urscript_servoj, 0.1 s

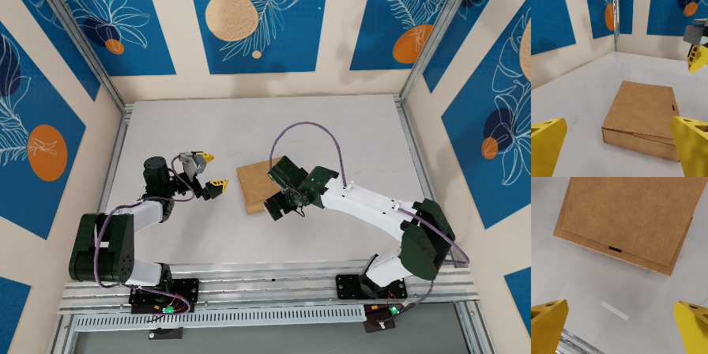R joints 50 84 64 -48 7 15, 230 -64 129, 33 20 -92, 55 -83 2, 93. L joints -4 82 27 37 56 15, 323 147 160, 48 -86 -17, -87 -49 0, 92. Camera -170 -9 956, 50 1 -86, -2 -100 -2
servoj([0.8813, 1.4631, 1.1168, -0.8385, 0.1262, 0.2572]) # right
rq_move(1) # right
servoj([-0.0635, 1.4283, 0.4736, 0.6428, 0.9774, 0.2660]) # left
rq_move(2) # left

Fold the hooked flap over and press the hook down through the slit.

servoj([0.8823, 1.3839, 1.1275, -0.8773, 0.1358, 0.2721]) # right
rq_move(0) # left
